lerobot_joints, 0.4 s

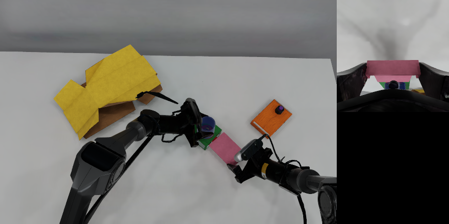R joints -2 111 -31 -59 -29 24, 321 -192 71, 46 43 -78, -67 74 2, 74. L joints -28 144 -93 87 -41 -56, 427 -86 92, 20 -85 -49, 97 23 -1, 55. Camera 37 43 1065, 41 0 -91, 2 -100 1
{"right_j1.pos": -1.8, "right_j2.pos": 111.3, "right_j3.pos": -30.9, "right_j4.pos": -59.2, "right_j5.pos": -28.6, "right_j6.pos": 24.5, "right_grip.pos": 74, "left_j1.pos": -28.4, "left_j2.pos": 144.0, "left_j3.pos": -93.0, "left_j4.pos": 87.4, "left_j5.pos": -41.2, "left_j6.pos": -55.7, "left_grip.pos": 55}

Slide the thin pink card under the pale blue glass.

{"right_j1.pos": -2.0, "right_j2.pos": 110.0, "right_j3.pos": -30.0, "right_j4.pos": -61.1, "right_j5.pos": -28.2, "right_j6.pos": 25.6, "right_grip.pos": 33, "left_j1.pos": -28.4, "left_j2.pos": 144.6, "left_j3.pos": -93.3, "left_j4.pos": 86.8, "left_j5.pos": -41.3, "left_j6.pos": -55.0, "left_grip.pos": 14}
